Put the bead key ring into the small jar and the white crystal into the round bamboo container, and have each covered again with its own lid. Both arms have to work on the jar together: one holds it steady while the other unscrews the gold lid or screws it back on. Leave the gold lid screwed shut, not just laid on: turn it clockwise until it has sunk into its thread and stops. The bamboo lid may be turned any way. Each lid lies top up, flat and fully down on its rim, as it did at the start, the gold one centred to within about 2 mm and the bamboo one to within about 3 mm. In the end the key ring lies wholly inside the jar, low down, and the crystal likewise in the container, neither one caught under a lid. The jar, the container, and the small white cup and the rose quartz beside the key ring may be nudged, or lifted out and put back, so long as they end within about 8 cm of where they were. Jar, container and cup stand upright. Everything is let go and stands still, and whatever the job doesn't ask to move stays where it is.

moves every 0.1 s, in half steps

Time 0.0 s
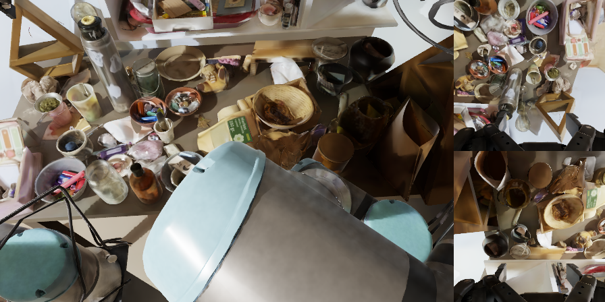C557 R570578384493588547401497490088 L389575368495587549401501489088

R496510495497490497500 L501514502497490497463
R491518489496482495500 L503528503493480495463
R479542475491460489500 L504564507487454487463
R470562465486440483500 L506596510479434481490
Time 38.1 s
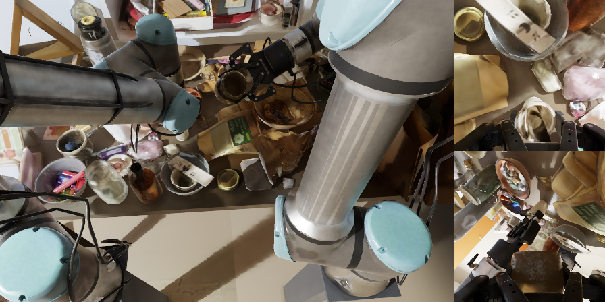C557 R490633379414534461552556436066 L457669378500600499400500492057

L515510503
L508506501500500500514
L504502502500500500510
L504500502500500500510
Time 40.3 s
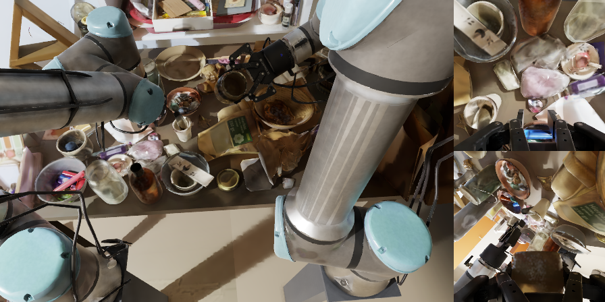C557 R490633379414534461552556436066 L436664376500600500400500490039

L486538496
L492522496
L495512497
L496506498
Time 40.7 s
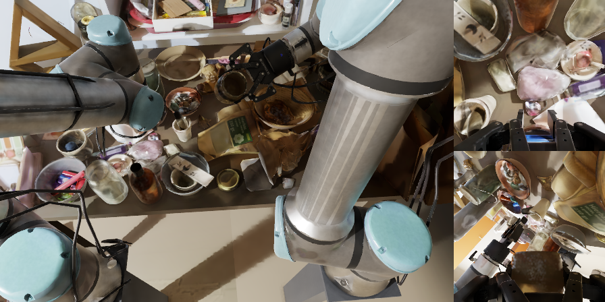C557 R490633379414534461552556436066 L435667376500600500401500490039

L496504498
L497504497
hold
hold
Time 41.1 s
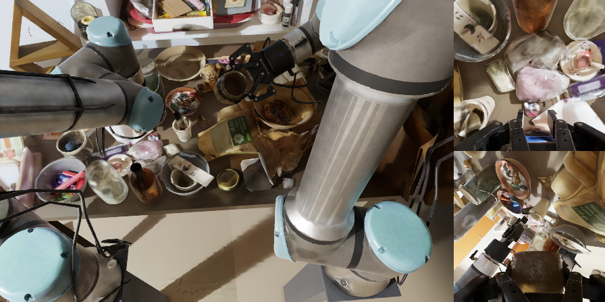C557 R490633379414534461552556436066 L434668376500600500401500490039

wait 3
L504512505500492500500
L508526506500486500500
L508548506501484502500
L508568506501484502500
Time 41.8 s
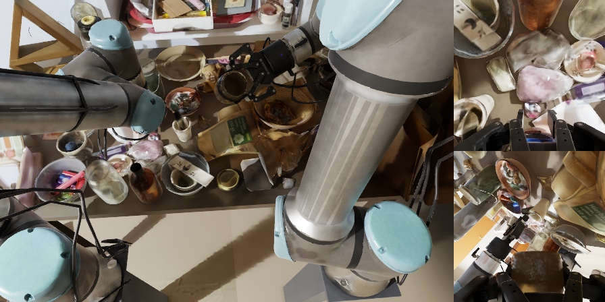C557 R490633379414534461552556436066 L435670376500600500401500485039

L505566503501490502500
L503558503500494500500
L501544502
L501532502
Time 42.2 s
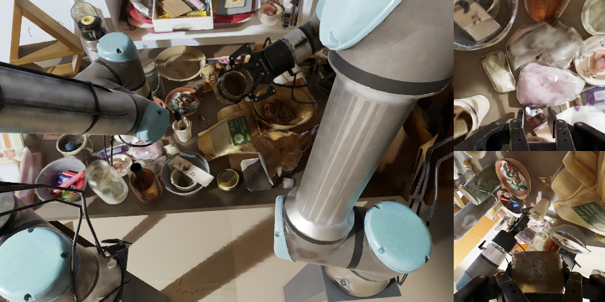C557 R490633379414534461552556436066 L435678376500600500402500482039

L500522500
L500512500
L500508500
hold
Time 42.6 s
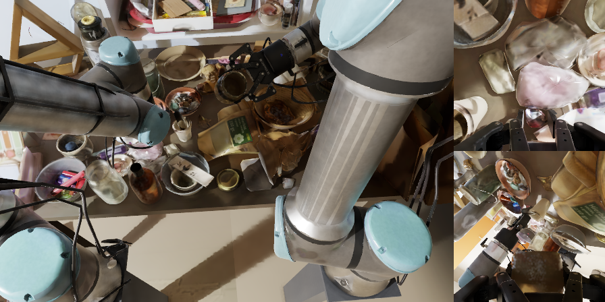C557 R490633379414534461552556436066 L435679376500600500402500482039

hold
hold
L500500500500500500461
L500500500500500500461
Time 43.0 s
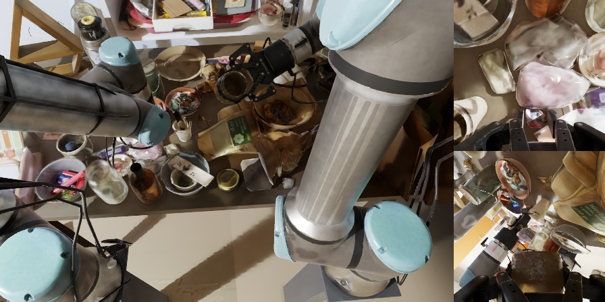C557 R490633379414534461552556436066 L435680376500600500402500482039

L500500500500500500461
hold
L500500500500500500470
L500500500500500500470
L500486500500500500470
L500470497
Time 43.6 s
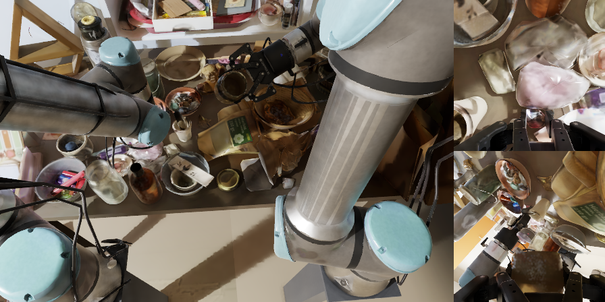C557 R490633379414534461552556436066 L435680376500600500402500482031

L500438497
L503410500
L511384501501490502490
L521366500503480500490
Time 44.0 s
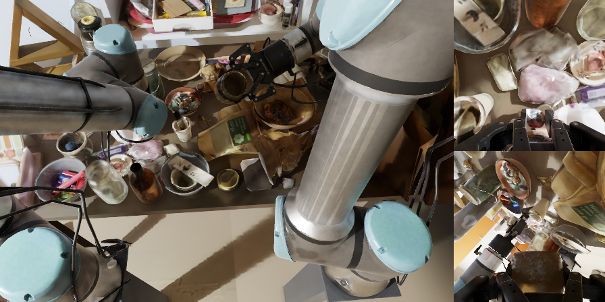C557 R490633379414534461552556436066 L436670376500600500402500481031

L541340502507460502490
L558318501510442499490
L577302501513428500490
L590294498516418500490
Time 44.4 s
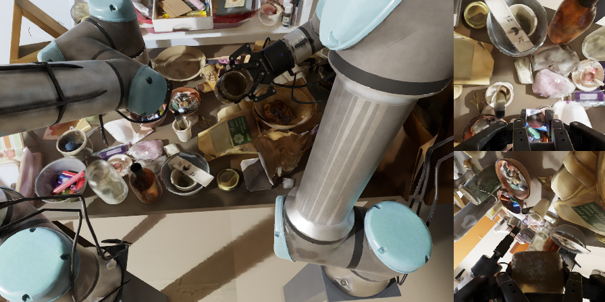C557 R490633379414534461552556436066 L442650377499600503408501460031

L610296497516414500490
L624304493516410500490
L647320489516408500490
L665334485516408500490
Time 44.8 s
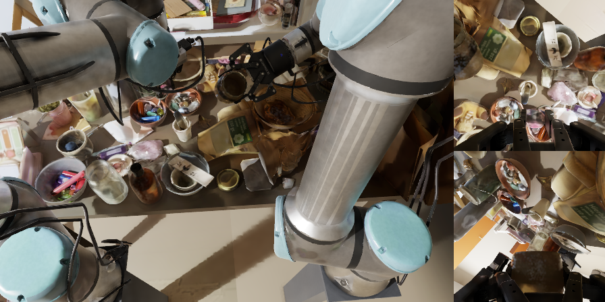C557 R490633379414534461552556436066 L457627376497600509429504430031

L679352483516410500490
L690368481516412500490
L687410484514428501490
L684446489511444501490
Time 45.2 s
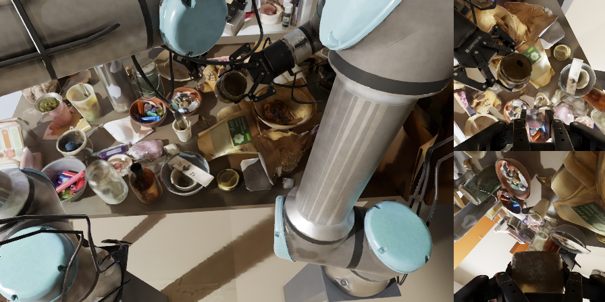C557 R490633379414534461552556436066 L478611375492599513458509409031

L657480494508464501490
L629506499506478500490
L589512501503488500490
L555510501
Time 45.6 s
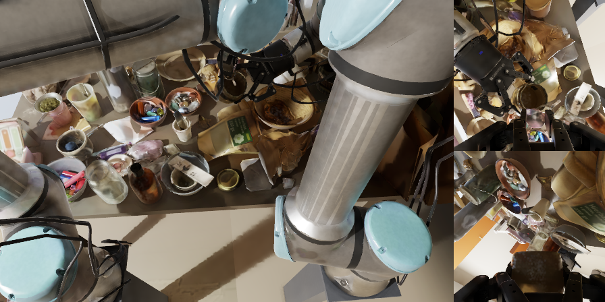C557 R490633379414534461552556436066 L495611374490599514470511405031

L531506500
L516502500
L508500501
L506498500
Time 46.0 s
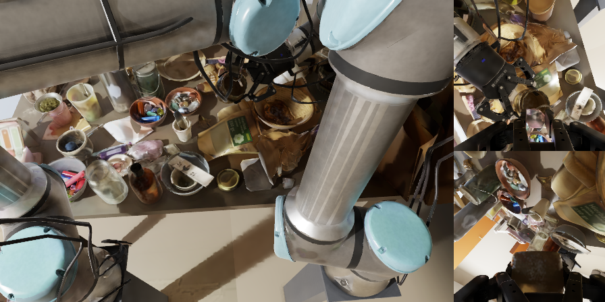C557 R490633379414534461552556436066 L497611374490598514471511405031

L503498500
hold
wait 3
L499518498
L499536498500502497490
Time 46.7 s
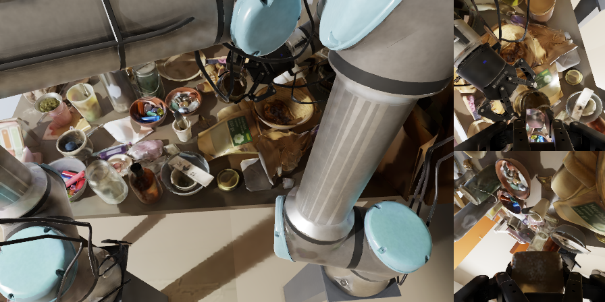C557 R490633379414534461552556436066 L498611374491598515471511405031

L497548497
L497554497
L497542500
L497528500
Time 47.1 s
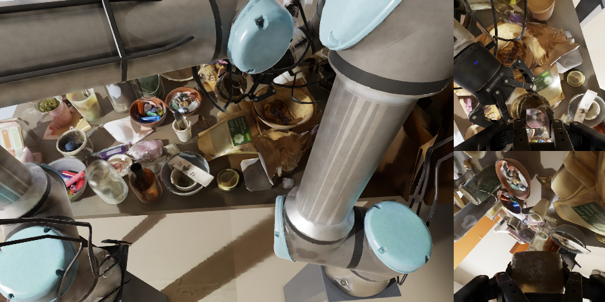C557 R490633379414534461552556436066 L498617374492599515470512405031

L497518500500500500514
L497512500498500501509
L497508500498500501509
L497506500498500501509
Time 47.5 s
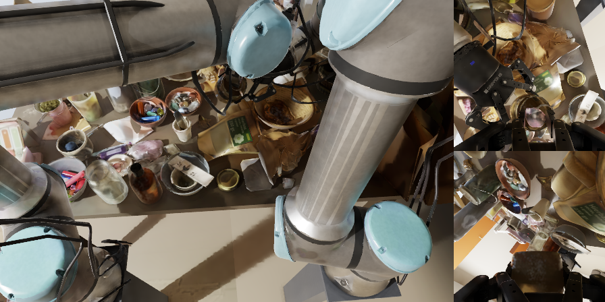C557 R490633379414534461552556436066 L498618374492599515470512405038

L497504500498500501505
L497504500
hold
hold
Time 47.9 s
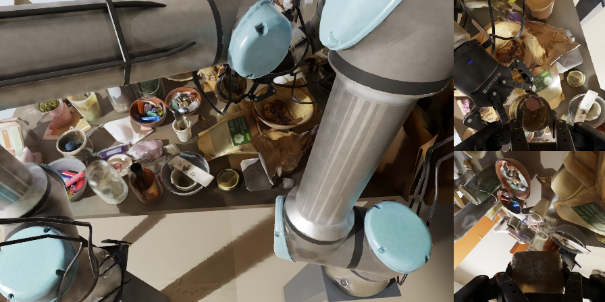C557 R490633379414534461552556436066 L497619374491599514470511405040

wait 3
L504482492
L506466485
L502464465500490497539
L500466448499482496539
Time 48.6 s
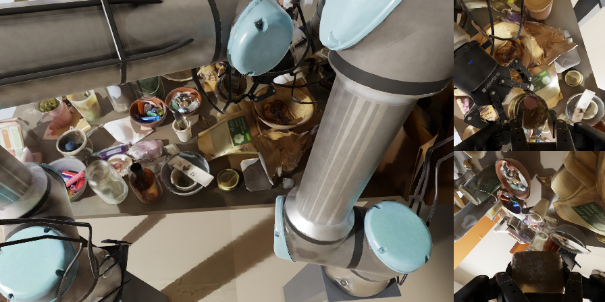C557 R490633379414534461552556436066 L497617372491599514471511405040

L488494411495460491539
L479520379493442488538
R493502498490504498490 L471562357490424485524
R487504497481506493490 L468592344489414483509
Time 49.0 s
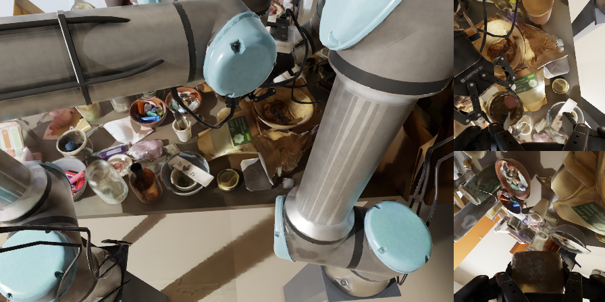C557 R490633379414534461552556435066 L495618360493599509492509401079

R476506496467512486490 L474632363489416483500
R468510493455518480490 L479662382489420483500
R462512492448520476490 L486686412490432485500
R458512491443524475490 L492702434491442489500
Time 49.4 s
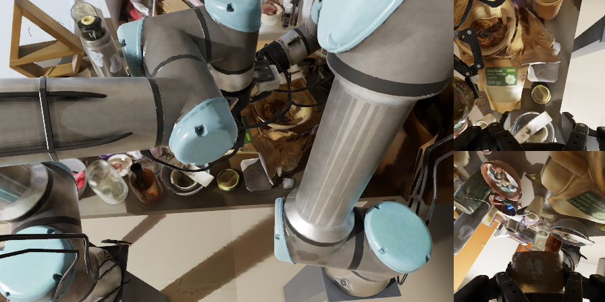C557 R486634378414534461551540424066 L493637345497600503526504403079

R457512489440524472490 L496704454492456491500
R457512489438524473490 L497702469495470494500
R460512489444522474490 L497670481497482497500
R464510491449520477490 L498640488499490498500
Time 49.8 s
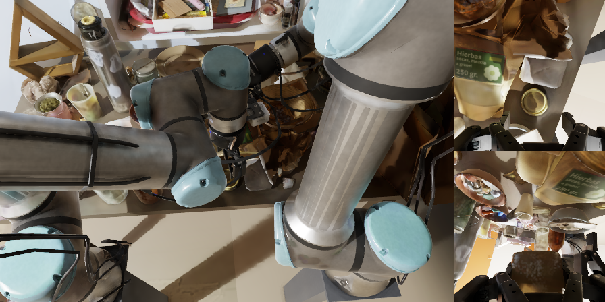C557 R481635377414534461546514412066 L492660341500600500540501408079

R474508493465514483490 L498592494
R483506496475510489490 L500556497
R490504498488506495490 L502530499
R496502498493502498490 L502514499
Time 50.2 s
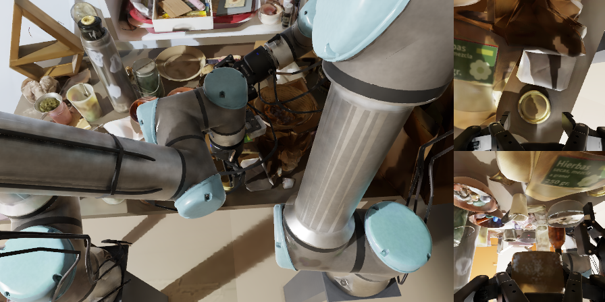C557 R479636376414534461542501409066 L492669340500600500541500409079

L502506499
hold
hold
hold
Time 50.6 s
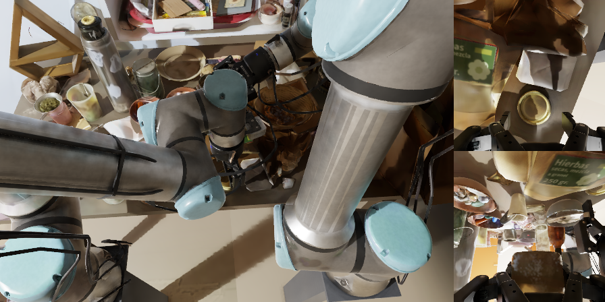C557 R479636376414534461541500409066 L492670340500600500541500409079

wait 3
L501516502
L504532502
L504552502
L501566502
L500562500
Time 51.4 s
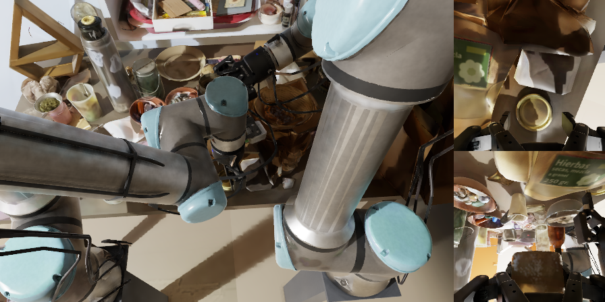C557 R479636376414534461542500409066 L493675340500600500541500409079

L500554500
L500538500
L500524500
L500514500
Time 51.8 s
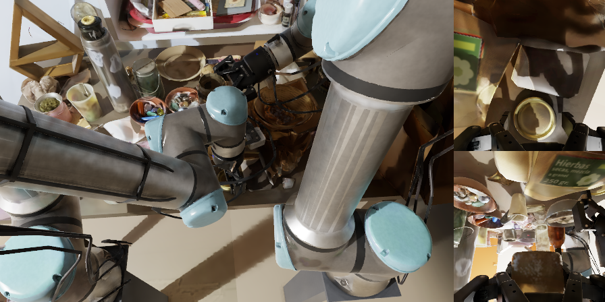C557 R479636376414534461542500409066 L493680340500600500541500409079

L498506501
L498504501499500498460
L498502501499500498460
L498502501499500498460
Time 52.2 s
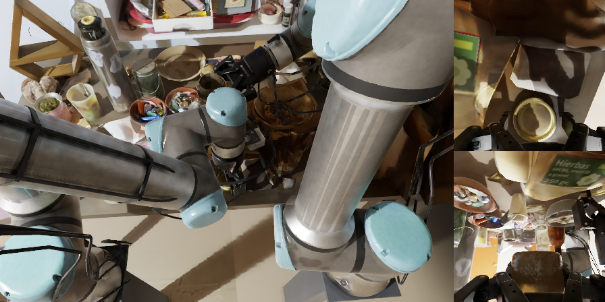C557 R479636376414534461542500409066 L493681340500600500541500409071

hold
L500500500500500500460
L500500500500500500460
L500498500500500500460
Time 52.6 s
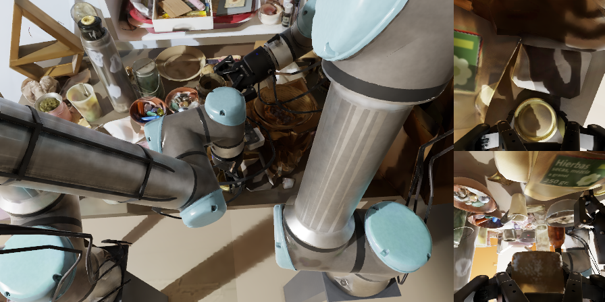C557 R479636376414534461542500409066 L492681340501600500541499409064

hold
L500478500
L500456500
L502406499
L502360499
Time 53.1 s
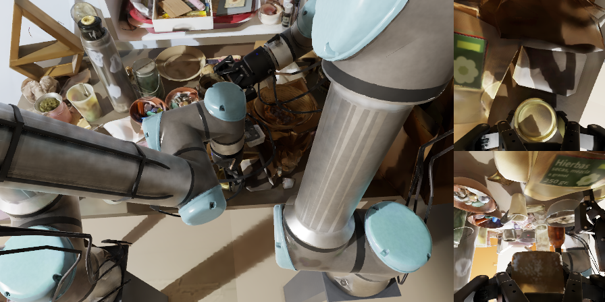C557 R479636376414534461542500409066 L492676340500600500541499409064

L497320503501490502490
L491292505501480502490
L483276511501462502490
L476266515501450502490
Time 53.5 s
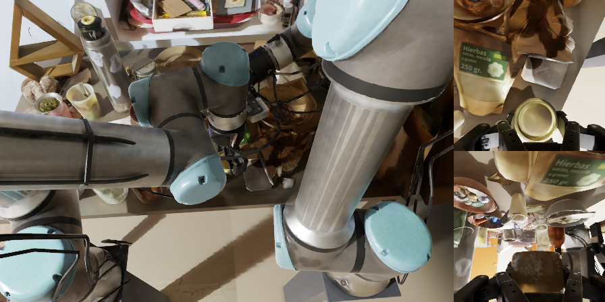C557 R479636376414534461542500409066 L492653341500600500548500412064

L461272538500436500490
L450278555500426500490
L434316592502420499490
L423350620500418500490
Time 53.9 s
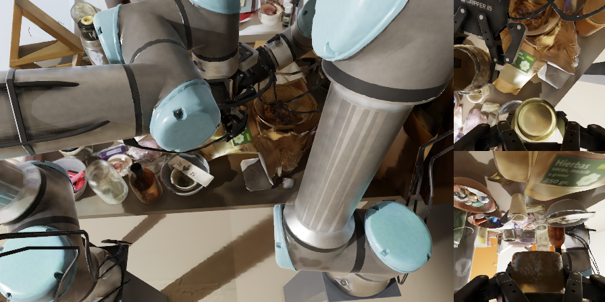C557 R479636376414534461542500409066 L487627348500600500571500430064

L427398621500430500490
L435434612500442500490
L455464580500460500490
L471480550500476500490
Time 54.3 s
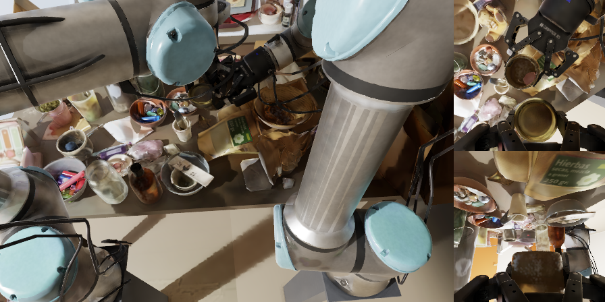C557 R479636376414534461542500409066 L479617361500600500587500450064

L485490528500486500490
L493494514500494500490
L498498507
L500498503
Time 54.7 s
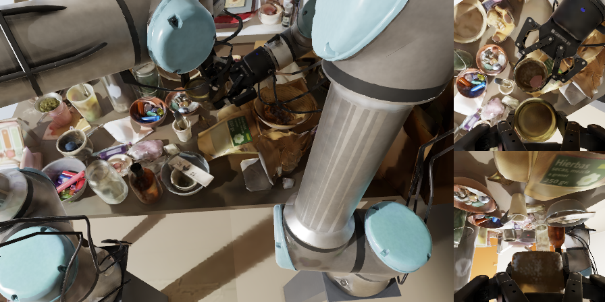C557 R479636376414534461542500409066 L477617363500600500589500454064

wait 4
R500500500493500498490
R500500497486500496490
R502500493474500493490
R502500490463500490490
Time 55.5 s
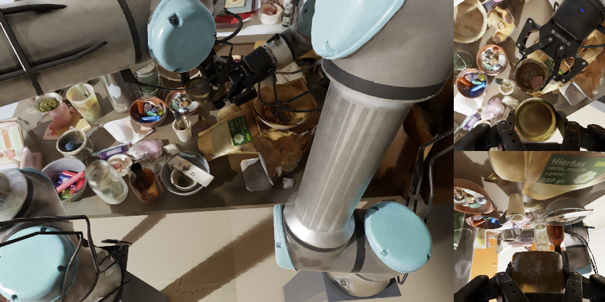C557 R479636376415533459541495409066 L477616363500600500589500454064

R502500490461500488490
R502500490463500490490
R502500493472500492490
R500500494482500494490
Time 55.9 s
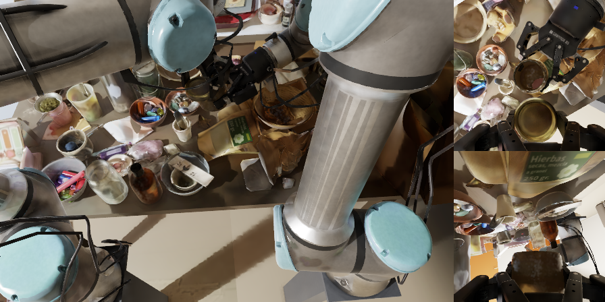C557 R479636375416530455541480411066 L477616363500600500589500454064

R500500497490500498490
hold
R500502500504500502490
R500502503513500503490
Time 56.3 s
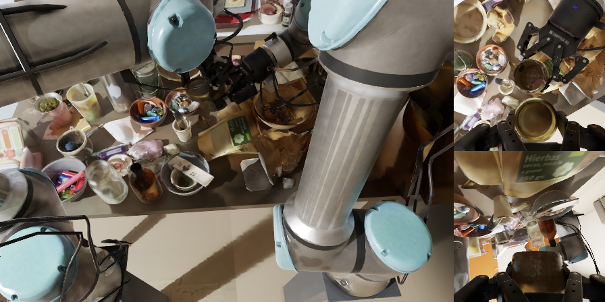C557 R479636374416530454540477411066 L477616363500600500589500454064

R498502507526500507490
R498502510539500509490
R498502510540500511490
R498502510539500509490
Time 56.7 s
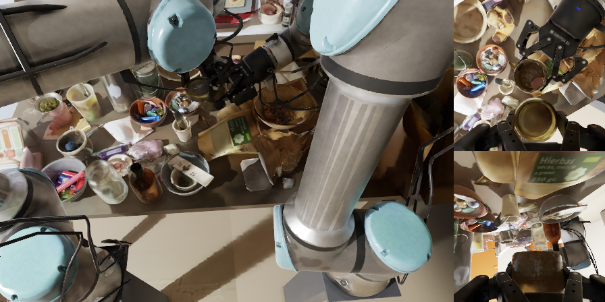C557 R479636375415533458541490409066 L477617363500600500589500454064

R498502507528500508490
R500500506517500504490
R500500503510500502490
hold
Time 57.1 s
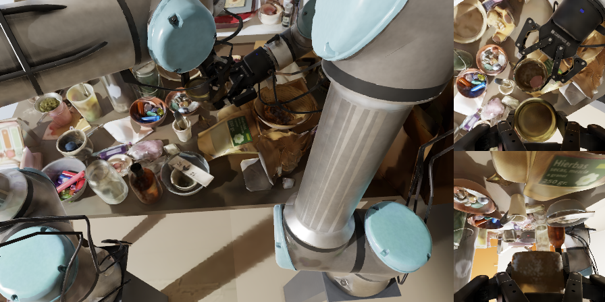C557 R479636376415534461541499409066 L477617363500600500589500454064

hold
hold
hold
hold
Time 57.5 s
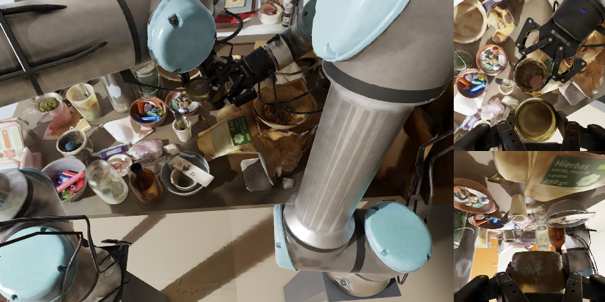C557 R479636376414535461541500409066 L477616363500600500589500454064

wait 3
R500500497492500499490
R499498496482500497490
R501496492465500495490
R501496489450500493490
R503494485439500489490
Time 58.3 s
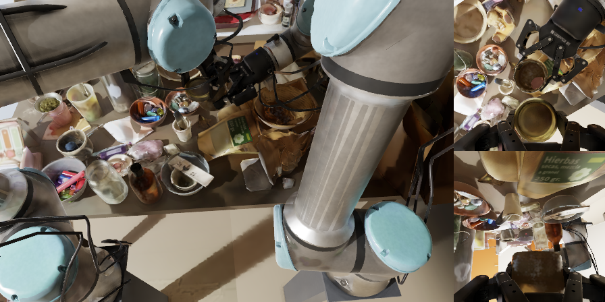C557 R479636375415531458541489409066 L477616363500600500589500454064

R504494483430500488490
R503494485436500489490
R503496487445498491490
R501496492461498494490
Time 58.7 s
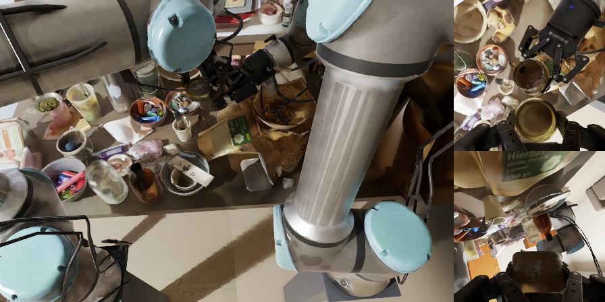C557 R479635373416523451540464416066 L477616363500600500589500454064

R500498494476498496490
R500500497487498497490
R500500497493500498490
R498502501506500500490
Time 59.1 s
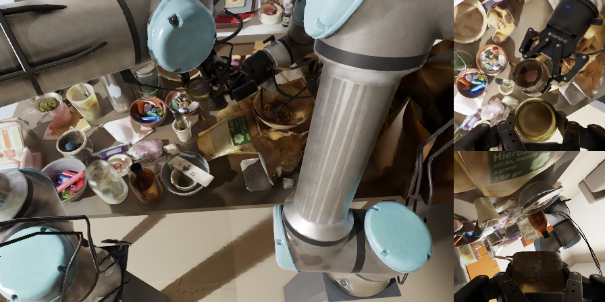C557 R479635373416520449539457419066 L477616363500600500589500454064

R498502504515500503490
R498504507534500506490
R497504513549500509490
R497506515560500510490
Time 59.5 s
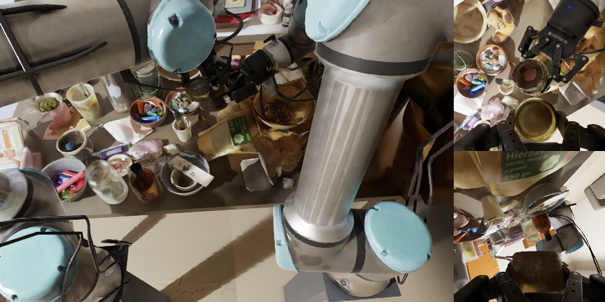C557 R479635374416524451540467414066 L477616363500600500589500454064

R499506517567500512490
R497506515563500510490
R499504514556500508490
R498502510539500506490
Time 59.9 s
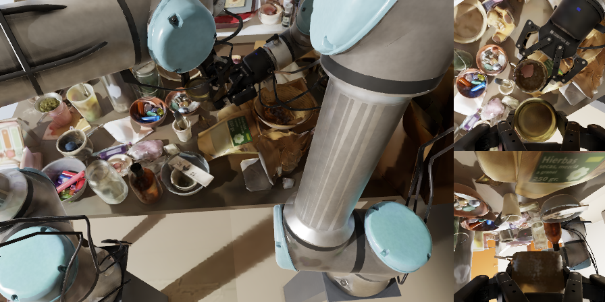C557 R479636376415532459541492409066 L477616363500600500589500454064

R500502506525500505490
R500500503514500501490
R500500503507500502490
hold
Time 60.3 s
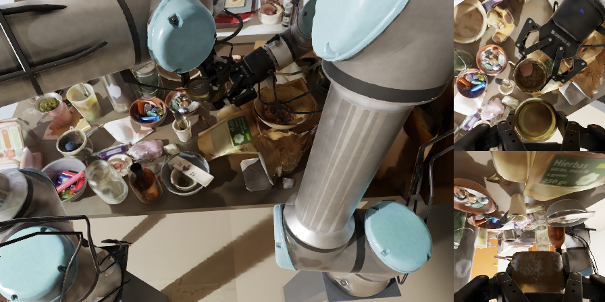C557 R479636376414534461541499409066 L477616363500600500589500454064

hold
hold
hold
hold
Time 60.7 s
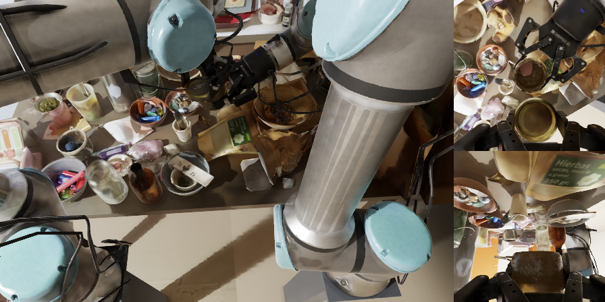C557 R479636376414534462541500409066 L477616363500600500589500454064

R500500500507500502490
R500500503517500504490
R498498507532500510490
R496498511546500514490
R496498514557500518490
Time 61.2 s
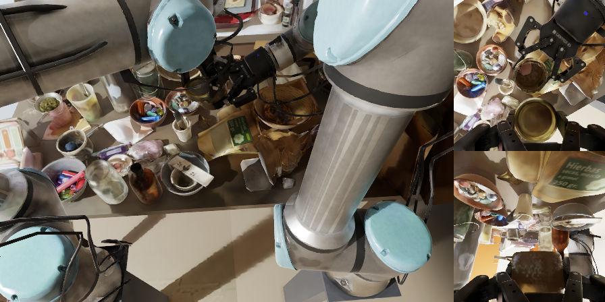C557 R479636377413535466541512410066 L477616363500600500589500454064

R494496515564500520490
R496496514558500519490
R495496512550500516490
R496498508536500512490
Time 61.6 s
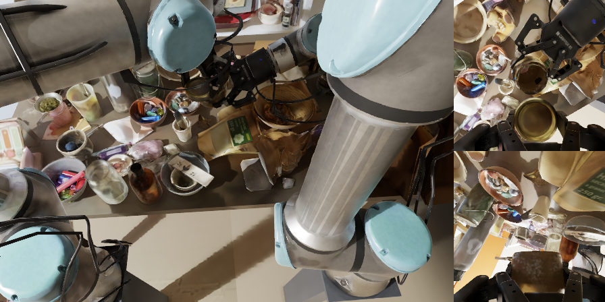C557 R478636379410536474539537415066 L477616363500600500589500454064

R498498504522500508490
R500500503511500504490
hold
R502500499493500498490
